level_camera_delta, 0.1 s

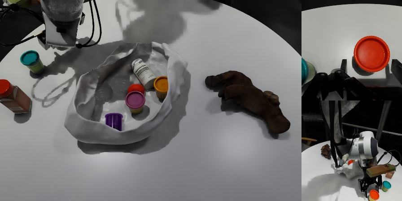R -274 532 490, -37 87 33, 65 0 76, 71. Camera 563, 0 89 46, 100 0 0

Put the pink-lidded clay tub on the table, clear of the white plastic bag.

R498499501501500501499
